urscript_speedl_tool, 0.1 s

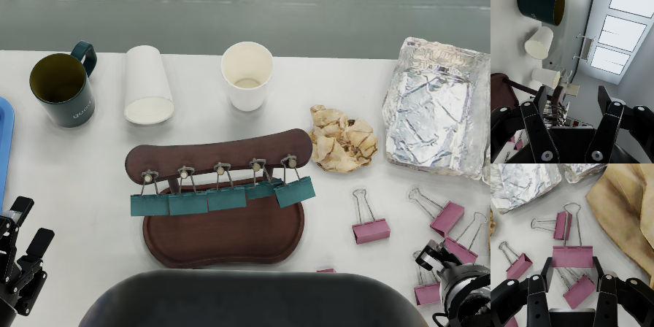R 290 1083 261, 10 84 53, 83 22 -51, 50. L -255 937 278, 33 22 92, -15 -95 29, 67. Camera 1149, 0 94 35, 100 0 0

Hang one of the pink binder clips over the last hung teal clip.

speedl(in_tool([0.042, -0.097, -0.042, 0.46, 0.18, -0.42]), a=5) # right
rq_move(230) # right
speedl(in_tool([0.000, 0.000, 0.000, 0.00, 0.00, 0.00]), a=5) # left
rq_move(60) # left
